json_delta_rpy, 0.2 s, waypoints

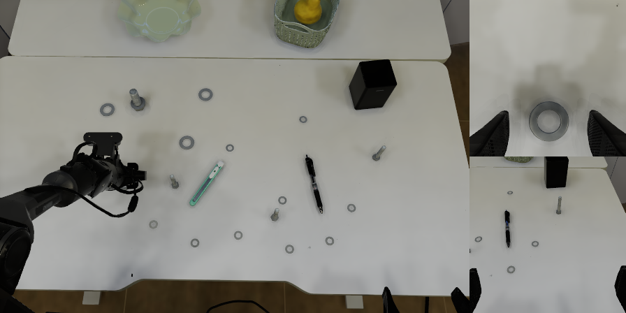R 103 -306 248, 87 5 -50, 6 -100 1, 100. L 342 264 39, 34 4 -94, 9 -100 -1, 57. Camera 21 -19 942, 39 3 -92, 7 -100 0

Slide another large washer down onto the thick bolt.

{"right": {"position": {"x": 0.0, "y": -0.1, "z": 0.0}}, "left": {"position": {"x": -7.7, "y": -2.0, "z": -1.5}, "rotation": {"roll": 0.0, "pitch": -0.1, "yaw": -0.1}, "grip": 0.58}}
